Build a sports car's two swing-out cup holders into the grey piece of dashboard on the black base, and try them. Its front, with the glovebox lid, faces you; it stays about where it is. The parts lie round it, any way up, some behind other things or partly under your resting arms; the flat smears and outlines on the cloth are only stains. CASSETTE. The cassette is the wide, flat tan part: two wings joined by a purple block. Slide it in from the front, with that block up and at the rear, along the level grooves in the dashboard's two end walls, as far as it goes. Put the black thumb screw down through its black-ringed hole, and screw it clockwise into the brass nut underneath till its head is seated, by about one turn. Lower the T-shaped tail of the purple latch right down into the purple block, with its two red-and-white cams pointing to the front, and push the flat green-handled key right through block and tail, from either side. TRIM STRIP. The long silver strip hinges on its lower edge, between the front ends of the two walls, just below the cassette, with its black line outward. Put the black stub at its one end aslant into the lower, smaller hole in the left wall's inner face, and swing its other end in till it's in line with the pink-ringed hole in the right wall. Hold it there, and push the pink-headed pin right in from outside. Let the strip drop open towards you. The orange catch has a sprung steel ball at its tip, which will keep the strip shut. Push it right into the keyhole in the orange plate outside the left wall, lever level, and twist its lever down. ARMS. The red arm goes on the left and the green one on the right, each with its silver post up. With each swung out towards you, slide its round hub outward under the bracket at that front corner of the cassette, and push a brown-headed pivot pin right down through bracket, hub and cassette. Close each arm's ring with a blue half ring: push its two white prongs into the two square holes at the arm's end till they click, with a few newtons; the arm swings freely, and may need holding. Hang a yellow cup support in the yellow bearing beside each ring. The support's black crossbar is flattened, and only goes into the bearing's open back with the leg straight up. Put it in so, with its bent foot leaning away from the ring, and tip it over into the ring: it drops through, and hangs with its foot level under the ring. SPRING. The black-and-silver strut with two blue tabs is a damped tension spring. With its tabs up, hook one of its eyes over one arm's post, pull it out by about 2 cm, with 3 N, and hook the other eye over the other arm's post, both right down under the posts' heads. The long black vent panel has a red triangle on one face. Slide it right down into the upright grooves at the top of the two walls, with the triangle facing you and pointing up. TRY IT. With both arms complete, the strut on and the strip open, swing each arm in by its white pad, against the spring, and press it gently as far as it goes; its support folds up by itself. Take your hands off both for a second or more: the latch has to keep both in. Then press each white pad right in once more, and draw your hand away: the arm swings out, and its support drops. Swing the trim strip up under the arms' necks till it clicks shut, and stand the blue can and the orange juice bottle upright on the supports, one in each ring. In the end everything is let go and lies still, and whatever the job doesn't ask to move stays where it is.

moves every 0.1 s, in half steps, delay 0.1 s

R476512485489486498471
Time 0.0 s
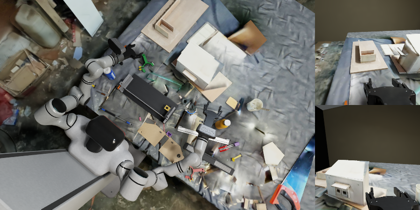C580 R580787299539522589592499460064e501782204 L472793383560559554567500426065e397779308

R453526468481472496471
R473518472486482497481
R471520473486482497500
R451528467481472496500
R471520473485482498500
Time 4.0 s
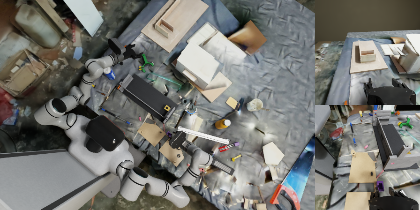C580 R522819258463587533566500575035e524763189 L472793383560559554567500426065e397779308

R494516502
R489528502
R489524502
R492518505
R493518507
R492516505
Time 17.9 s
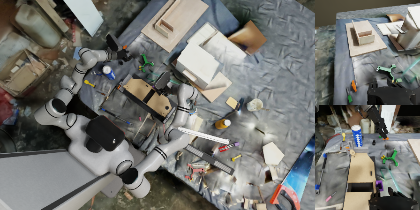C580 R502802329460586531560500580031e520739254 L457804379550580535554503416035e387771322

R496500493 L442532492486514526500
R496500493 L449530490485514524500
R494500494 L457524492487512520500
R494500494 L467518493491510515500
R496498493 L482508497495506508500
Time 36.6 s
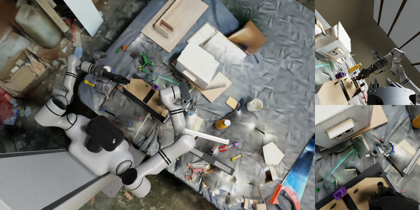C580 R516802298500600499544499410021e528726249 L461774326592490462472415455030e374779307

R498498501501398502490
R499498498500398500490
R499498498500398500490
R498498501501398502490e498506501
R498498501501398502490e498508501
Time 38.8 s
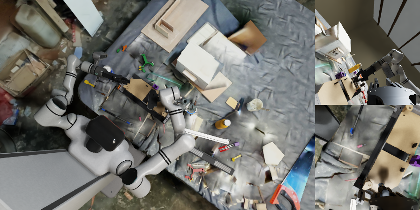C580 R515805298500600499513501599022e528727248 L461774326592490462472415455030e374779307

R500514500
R499516498
R502516499
R502516499
R500518500
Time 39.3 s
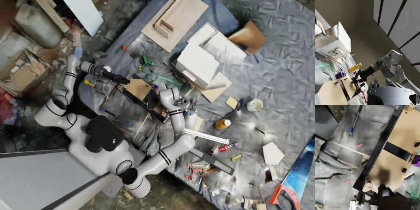C580 R515808298500600499513501599022e528728248 L461774326592490462472415455030e374779307

R500516500
R500516500
R500514500
R500514500
R500514500
R500514500
R500514500
R500514500
R500514500
R500514500
R498514501
R498514501
R500514500
R500514500500546500490
R498514501500592500490
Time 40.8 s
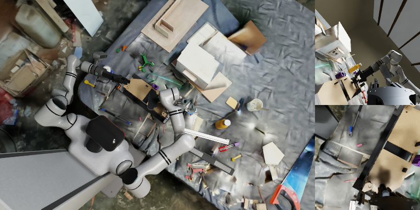C580 R516809298500600499521501598021e528729248 L461774326592490462472415455029e374779307

R497510499500602500490
R497502499502602499490
R498502501502602499490
R498502501501602502490
R498502501501602502490
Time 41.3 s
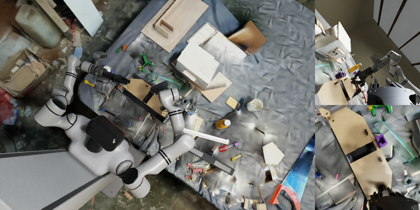C580 R516810298500600499593500536022e528731248 L461774326592490462472415455029e374779307

R499502503502602499490
R499502503501602497490
R501502502502602499490
R501500502502600499490
R503500501500602500490e494520502
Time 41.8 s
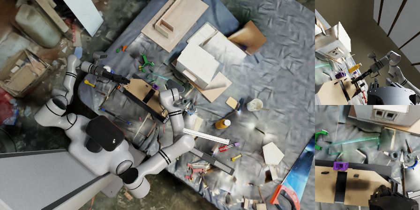C580 R515811298500600499580500441022e527733248 L461774326592490462472415455029e374779307

R503502501500602500490e492522503
R503502501499604498490
R504500500499604498490
R504500500501602497490
R503498498501602497490
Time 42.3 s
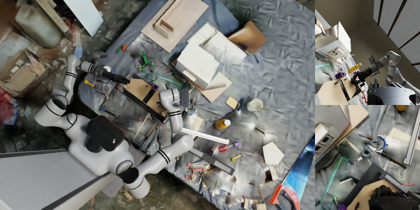C580 R515811298499600500492500400022e526737248 L461774326592490462472415455029e374779307

R503498498499602498490
R505498497499602498490
R503498498499602498490
R503498498500602500490
R503498498500604500490
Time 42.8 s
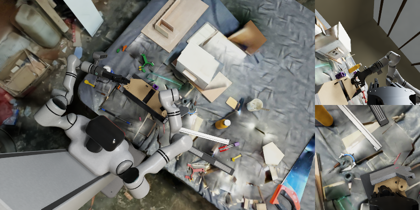C580 R515812298500600500412500453022e525741249 L461774326592490462472415455029e374779307

R503498498499602498490
R501498497499602498490
R502498499500602500490
R502498499500602500490
R500496500500602500490
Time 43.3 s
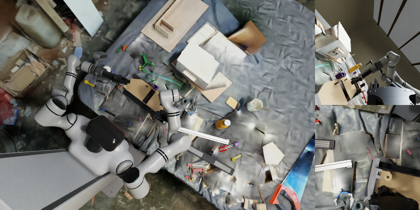C580 R515812298500600499413500550021e522745249 L461774326592490462472415455029e374779307

R500496500500602500490
R500498500502604499490
R499498503502602499490e498502501
R499496503502600499490e499498503
R499496503502602499490
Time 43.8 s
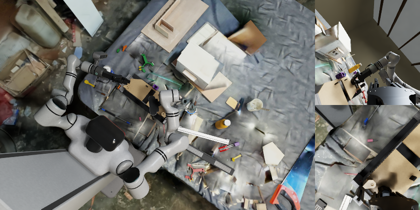C580 R515813298500600499496501600022e520748250 L461774326592490462472415455029e374779307

R499496503502602499490
R500496504502602499490
R500498504502604499478
R500500504502604499477
R500500504502604499477e497502502
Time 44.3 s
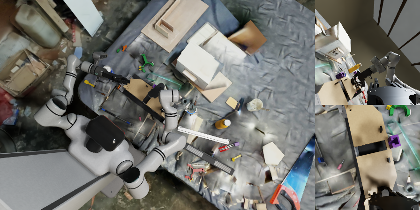C580 R515812298500600499582501557023e517751251 L461774326592490462472415455029e374779307

R500500504502602499479e498500501
R503500505502602499478
R502502503502604499477
R503502501500604500478
R501502502500602500479
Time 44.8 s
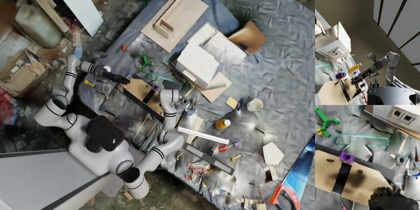C580 R515812298500600500592500461023e514753252 L461774326592490462472415455029e374779307

R500502500499604498478
R500502500499604498477e496504500
R497502499500604500478e501502497
R497502502501602502479
R497502502503602501478
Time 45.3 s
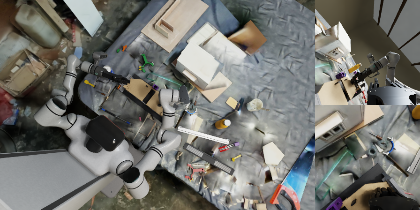C580 R516812298500600499516499401023e511754253 L461774326592490462472415455029e374779307

R497502502502602499478
R496502505502556499478
R494502506501510502490e506496498
R494502506e511496495
R495500508
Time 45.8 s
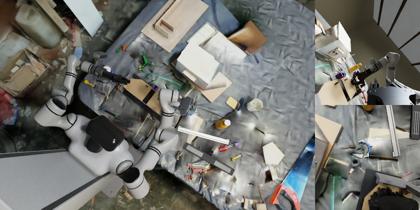C580 R516813297501600498462499408022e509756254 L461774326592490462472415455029e374779307

R495500508
R495502508
R495502508
R495500508
R495500508
R495502508
R495502508
R495500508
R495500508
R495502508503546501490
R495502508503592501490
R495502508503602498478
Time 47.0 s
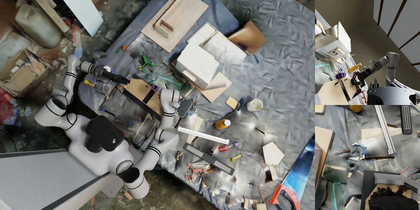C580 R516813297500600498440498420023e509756254 L461774326592490462472415455029e374779307

R498502508503604498478
R499502510504558500478e502500499
R499500510503510501490e514496496
R501500509
R501500509
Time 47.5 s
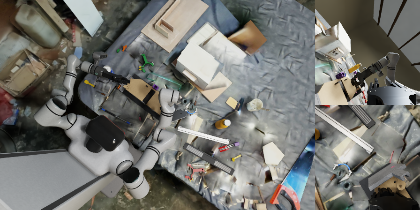C580 R515813297500600498407499464022e506757255 L461774326592490462472415455029e374779307

R501500509
R501500509
R501500509
R501500509
R501500509
R501500509
R501500509
R501500509
R501500509
R501494509503500498514
R501488509503500498510
R501490509503500501507
R502496499e512494497
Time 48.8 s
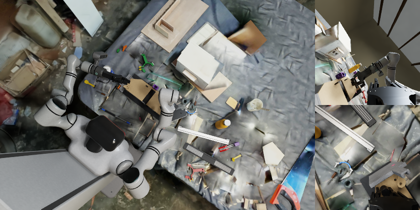C580 R515812298500600500407500463031e506756255 L461774326592490462472415455029e374779307

R502498496e511496495
R502498496
R502500496
R502500496
R502500496
R502500496
R502498496
hold
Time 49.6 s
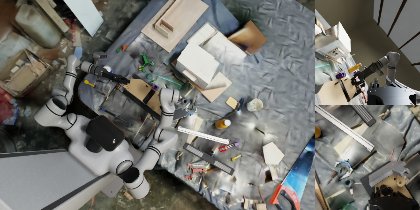C580 R515812298499600500407499463031e508756255 L461774326592490462472415455029e374779307

hold
hold
R499500498500456500500
R500500500500410500500
R503500501502400499500
R503500501500400500500
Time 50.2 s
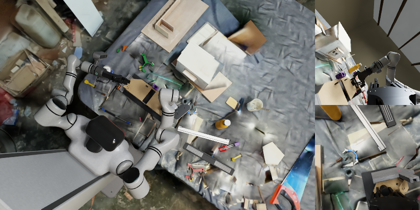C580 R515812298500600499432500427031e510754254 L461774326592490462472415455029e374779307

R502500499500400500500e536478486
R503498501501400502500e538476485
R504498500501400502500
R504498500500402500500
R503498501500446500469
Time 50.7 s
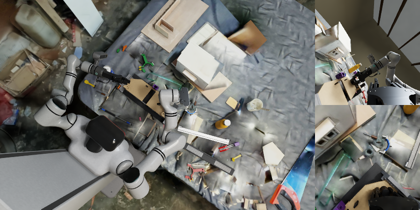C580 R515812298500600499523499403031e517750251 L461774326592490462472415455029e374779307

R502498503500490500469
R501500502502498499479
R501498502502500499479
R500498504502500499479
hold
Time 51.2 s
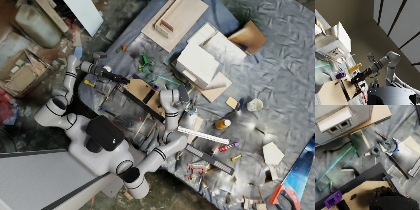C580 R515812298500600499536499407022e518750251 L461774326592490462472415455029e374779307

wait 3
R501500502500538500490
R501500502500576500490
R499502503500584500478
R499502503502582499477
R497502502502584499478
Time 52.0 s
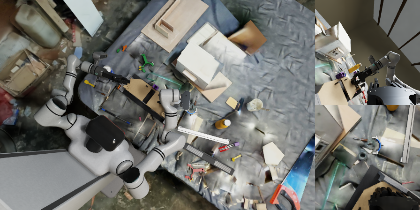C580 R516811297500600499484499401023e516751251 L461774326592490462472415455029e374779307

R493504504503582501490e496504500
R494504506503582501490e497502499
R495502508503582501490
R497502507503546501490
R498502508503508501490
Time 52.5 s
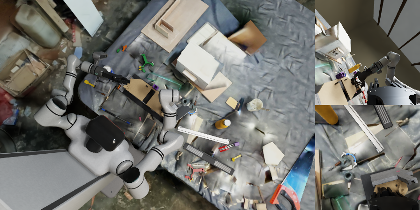C580 R516812297501600498421499439023e514753252 L461774326592490462472415455029e374779307

R498502508
R498502508
R498502508
R498502508
R498502508
R498502508
R498502508
R498502508
R498502508
R498502508
R498502508
R498496508503500501514
R498492508503500501510
R498492508503500501507
hold
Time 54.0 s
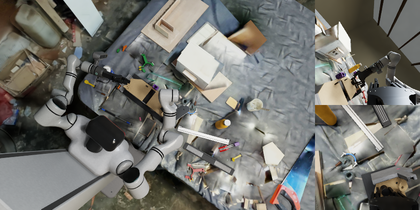C580 R515811298501600500419500441031e514752252 L461774326592490462472415455029e374779307

hold
hold
R499500498499456503500
R499500498499410503500
R502500499500400500500
R502500499500400500500
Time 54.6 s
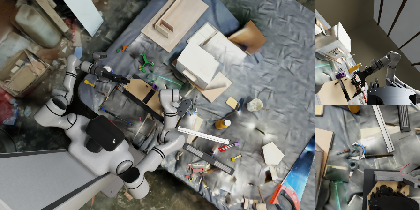C580 R515810298500600500453500412031e516751252 L461774326592490462472415455029e374779307

R502500499500400500500
R503500498500400500500
R502500499500400500500e525474491
R503500501500400500500e523474492
R504498502501400502500
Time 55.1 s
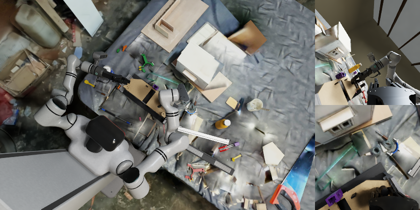C580 R515811298500600499547499412031e521746250 L461774326592490462472415455029e374779307

R502500499500400500500
R502500499500400500500
R500500500500400500500
R502500499500400500500
R502500499498400501500
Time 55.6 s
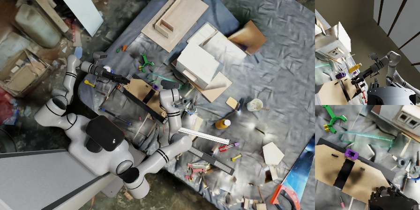C580 R515811298500600500599500490031e524742249 L461774326592490462472415455029e374779307

R501498502500400500500
R501500502500400500500
R502500499500400500500
R502500499500400500500
R502500499500400500500
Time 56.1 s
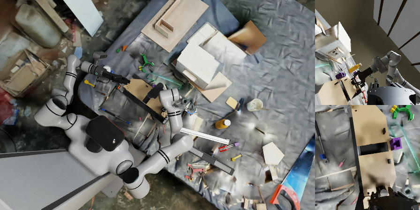C580 R515811298500600500564500577031e526738248 L461774326592490462472415455029e374779307

R500500500500400500500
R500500500500444500469
R500500500500490500469
R499500503500500500479
R499500503500500500479
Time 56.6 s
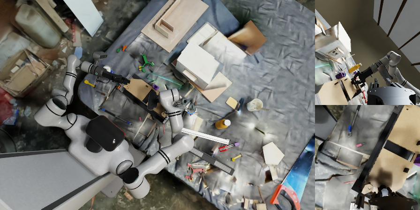C580 R515811298500600499515501599022e526737248 L461774326592490462472415455029e374779307

R499500503500500500479
hold
hold
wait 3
R501500502502540499490
R501500502502582499490
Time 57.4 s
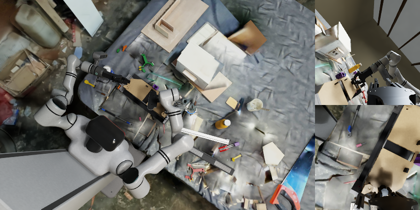C580 R515811298500600499522501597022e526737248 L461774326592490462472415455029e374779307

R501502502503594501490
R499502503501596502490
R500504504500594500490
R499504506502594499490
R500504504502594499490
